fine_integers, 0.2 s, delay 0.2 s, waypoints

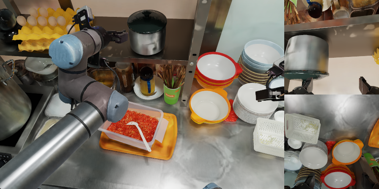R 374 -366 428, 50 -1 -87, 0 100 -1, 88. L 626 162 505, 88 -21 -42, 24 97 1, 88. Camera -16 7 957, 60 6 -80, 4 -100 -5
37440,-36645,42846,-61,26202,-163,8758,62615,16226,50493,2478,19871,-1405,8759

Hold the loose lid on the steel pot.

37440,-36645,42847,-61,26202,-163,8758,67194,6805,51704,2678,17180,-2180,8759
